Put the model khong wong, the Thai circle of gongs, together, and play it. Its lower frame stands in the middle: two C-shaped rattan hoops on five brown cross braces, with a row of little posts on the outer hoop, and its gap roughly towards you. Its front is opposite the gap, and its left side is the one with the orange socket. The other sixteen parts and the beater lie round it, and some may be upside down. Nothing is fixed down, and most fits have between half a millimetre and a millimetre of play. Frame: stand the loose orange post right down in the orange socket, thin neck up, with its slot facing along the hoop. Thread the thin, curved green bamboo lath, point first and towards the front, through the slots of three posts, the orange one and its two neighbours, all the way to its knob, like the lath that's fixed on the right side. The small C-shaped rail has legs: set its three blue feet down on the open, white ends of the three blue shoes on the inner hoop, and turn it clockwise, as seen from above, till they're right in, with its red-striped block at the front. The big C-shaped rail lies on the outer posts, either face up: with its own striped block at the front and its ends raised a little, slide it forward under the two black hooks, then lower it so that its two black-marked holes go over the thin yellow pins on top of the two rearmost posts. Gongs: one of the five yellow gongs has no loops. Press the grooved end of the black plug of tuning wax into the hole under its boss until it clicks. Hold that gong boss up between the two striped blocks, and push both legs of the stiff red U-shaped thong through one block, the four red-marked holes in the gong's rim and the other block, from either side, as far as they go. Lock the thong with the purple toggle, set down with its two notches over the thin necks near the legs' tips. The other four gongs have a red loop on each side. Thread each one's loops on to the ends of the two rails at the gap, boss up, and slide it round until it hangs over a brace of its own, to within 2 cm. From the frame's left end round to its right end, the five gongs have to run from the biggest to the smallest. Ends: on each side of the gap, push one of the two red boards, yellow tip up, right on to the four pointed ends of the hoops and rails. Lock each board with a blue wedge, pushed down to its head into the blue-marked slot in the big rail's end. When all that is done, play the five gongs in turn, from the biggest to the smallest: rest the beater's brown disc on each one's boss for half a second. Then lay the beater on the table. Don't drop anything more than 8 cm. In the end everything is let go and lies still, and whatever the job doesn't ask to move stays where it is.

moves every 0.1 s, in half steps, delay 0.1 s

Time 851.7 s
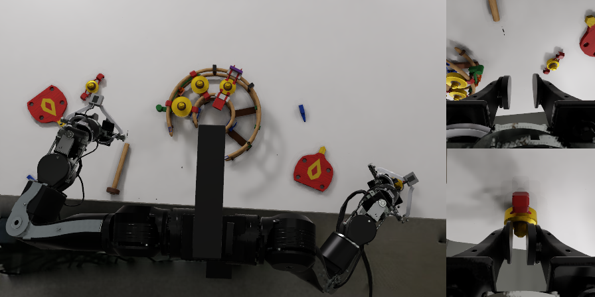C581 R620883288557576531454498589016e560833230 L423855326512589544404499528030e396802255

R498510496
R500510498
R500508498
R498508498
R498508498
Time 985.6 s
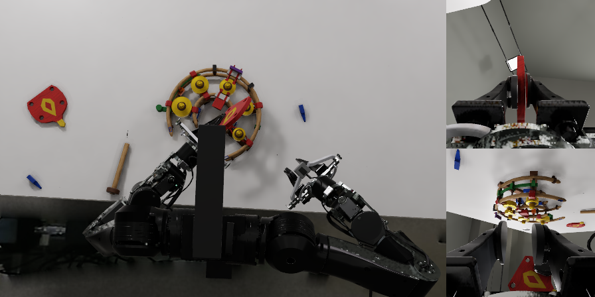C581 R543847297449563559428506431030e598785231 L503829323567490573428465561010e428837251

R547520530495518486500e496520498
R570524547495526482500e494532500
R586526556493534482500e492542502
R593524562491540484500e490550510
R593520562487542487500e489554518
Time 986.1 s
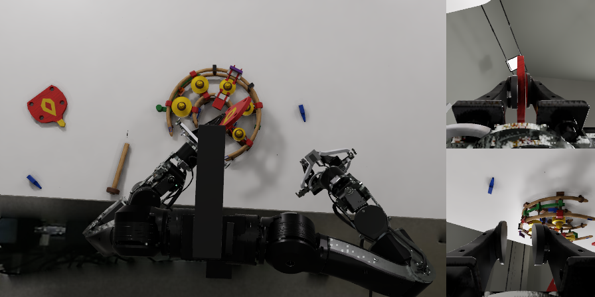C581 R559853305471574561416511446030e596791232 L503829323567490573428465561010e428837251

R585514561486540491500e487558527
R573506559486538497500e487558535
R554502554486536503500e486554541
R538498548486530505500e486548545
R524494543486524509500e486540547
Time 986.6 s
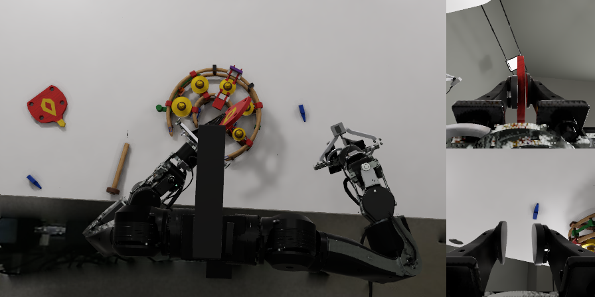C581 R575857314492586551404508472030e594802239 L503829323567490573428465561010e428837251

R514490537488518510500e488532543
R507490530492514508500e491522534
R501492520496508506500e493514522
R500496510e496508510
R500500504
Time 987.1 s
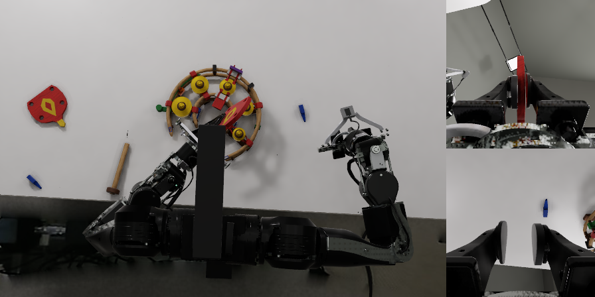C581 R577856319492589546402501481030e592807245 L503829323567490573428465561010e428837251

hold
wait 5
L504500498502504500490e498498504
L512500496506512502490e493496514
L522504489512522505490e485494529
L529508485518532507490e480488545
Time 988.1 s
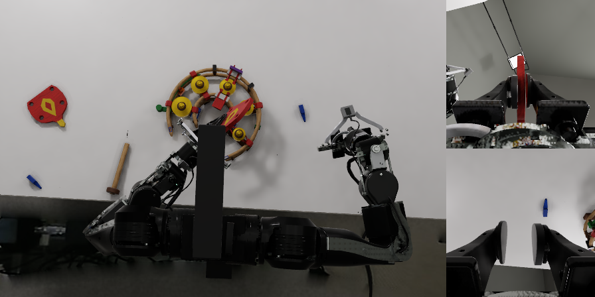C581 R577856319491589545402500481030e592808246 L506829322572487568432463564010e427836254

L527516483520540511490e474482555
L519522481521546513490e471476563
L507528482521548513490e467470567
L493532482517548515490e465462568
L475534487513546515490e465458564
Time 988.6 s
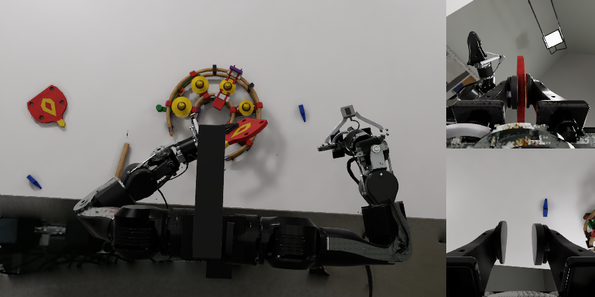C581 R577856319491589545402500481030e592808246 L511834316593485533464448577010e422831266

L462530494509542514490e466454559
L450528502505536514490e470454551
L446520506501530514490e472456543
L448512510499522512490e475460533
L456506510498514508490e481468525
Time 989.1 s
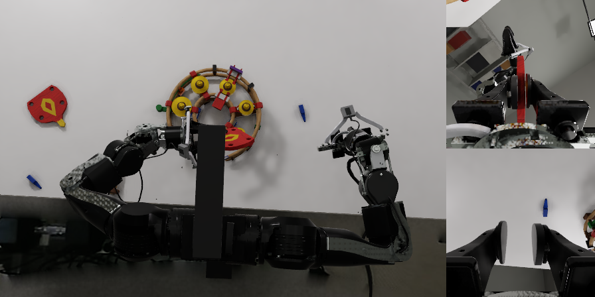C581 R577856319491589545402500481030e592808246 L501840314600492503494444583010e416823277

L470502509498508506490e489480514
L484500505e494490506
L494500502
hold
hold
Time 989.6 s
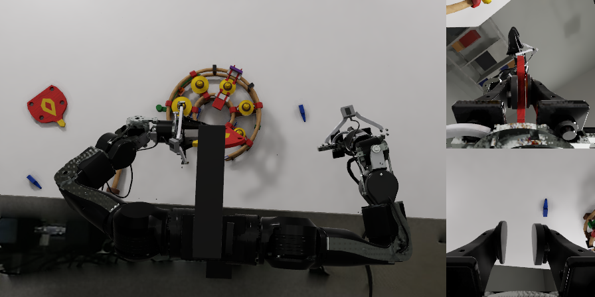C581 R577856319491589545402500481030e592808246 L498840315600495499498444583010e414820280

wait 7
R500500502e500500502
R500500508504498498500e500500502
R501498518508498498500e500500504
R499498526514496495500e500500506
R499496534518494495500e500500506
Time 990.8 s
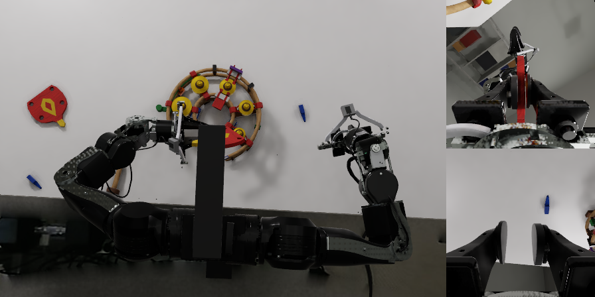C581 R577855322492586550402503481030e592808247 L497840315600495499498445583010e414820280

R496496538520492495500e500500508
R496492544524492493500e501500512
R490490550526488493500e501500512
R486486553528486493500e499500514
R482482555532482493500e499500516
